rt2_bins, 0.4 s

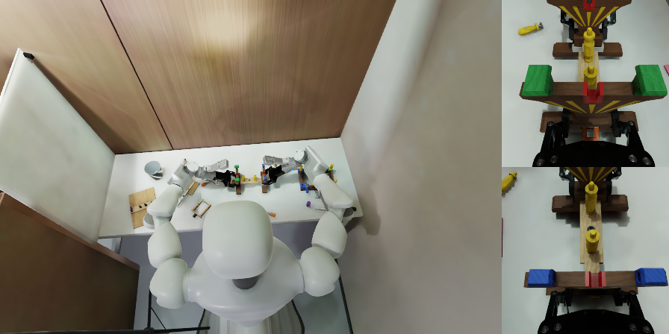R 546 -126 56, 1 72 -70, 100 -2 0, 48. L 548 30 56, -1 -85 -52, -100 1 1, 48. Camera -136 -29 1298, 52 -2 -85, -7 -100 -3

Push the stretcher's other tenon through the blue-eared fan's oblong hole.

0 128 135 128 128 128 128 240 128 128 128 128 128 128 240
